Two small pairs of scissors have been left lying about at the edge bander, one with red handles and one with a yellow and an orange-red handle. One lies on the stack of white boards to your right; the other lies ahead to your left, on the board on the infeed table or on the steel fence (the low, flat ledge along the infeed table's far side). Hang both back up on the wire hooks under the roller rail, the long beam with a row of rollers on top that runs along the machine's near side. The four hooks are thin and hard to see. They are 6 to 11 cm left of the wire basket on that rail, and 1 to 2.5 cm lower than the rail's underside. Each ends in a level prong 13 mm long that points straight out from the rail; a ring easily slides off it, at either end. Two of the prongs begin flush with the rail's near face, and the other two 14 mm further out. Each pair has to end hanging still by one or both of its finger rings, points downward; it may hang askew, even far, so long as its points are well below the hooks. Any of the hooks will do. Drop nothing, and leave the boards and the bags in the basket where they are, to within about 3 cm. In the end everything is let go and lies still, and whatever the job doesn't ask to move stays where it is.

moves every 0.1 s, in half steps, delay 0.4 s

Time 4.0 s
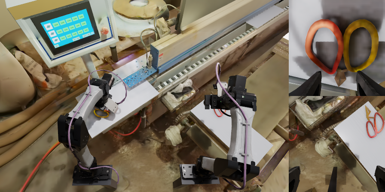C557 R590677359499588547600502500090 L438712371476596513459502409041

L498500494
hold
hold
hold
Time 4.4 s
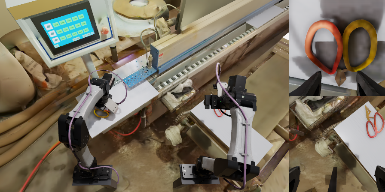C557 R590677359499588547600502500090 L438712371475596512458500409041

hold
hold
L498516498
L496532498
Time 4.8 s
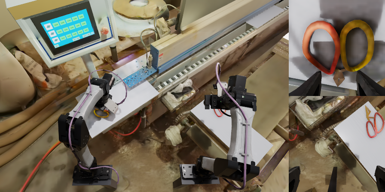C557 R590677359499588547600502500090 L438712370475596511458499409041

L496544496
L498544500
L500534506
L500522508506500498500
L500518508
L500520506
L500522504
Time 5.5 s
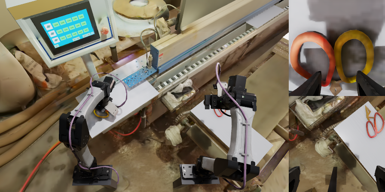C557 R590677359499588547600502500090 L438717369474596508458496410041

L500524502
L500524502
L500522502
L500518502
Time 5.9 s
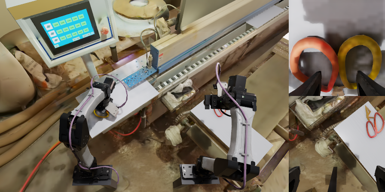C557 R590677359499588547600502500090 L438720370474596510457498410041

L500518502
L500518502
L500518500
L500518500
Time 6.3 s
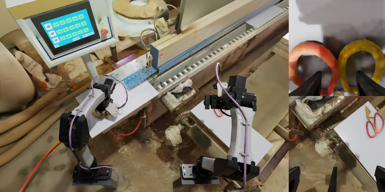C557 R590677359499588547600502500090 L438721370474596510457498410041

L500518500
L500518500
L500518500
L500518500502500498460
L500518500502500498460
L500518494498500500483
L500518492498500500485
L500518492498500498485
L498518492498498498485
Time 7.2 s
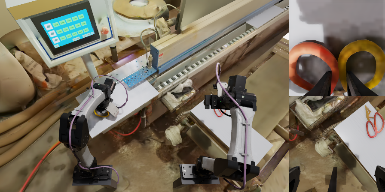C557 R590677359499588547600502500090 L438721371474596512457500410017

L500518494
L500518492
L500516494
L500518492
